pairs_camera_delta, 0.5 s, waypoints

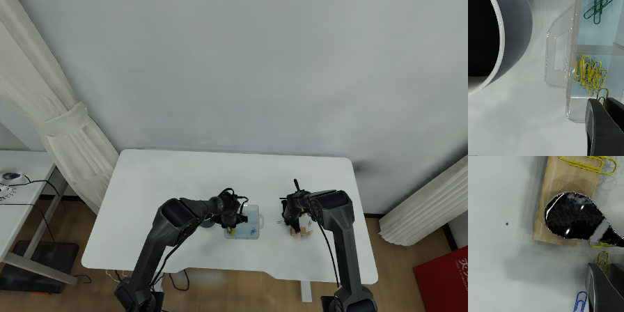R 237 290 1162, 0 57 82, 31 78 -55, 11. L -20 286 1089, 0 57 82, 100 -1 1, 7. Camera 1135, -1 -57 -82

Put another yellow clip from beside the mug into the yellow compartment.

R: position x=+0 y=-4 z=-1 rotation rx=+0.4 ry=+0.2 rz=+0.3 grip=-11 | L: position x=+8 y=+20 z=+26 rotation rx=-1.1 ry=+0.5 rz=+1.5 grip=+15
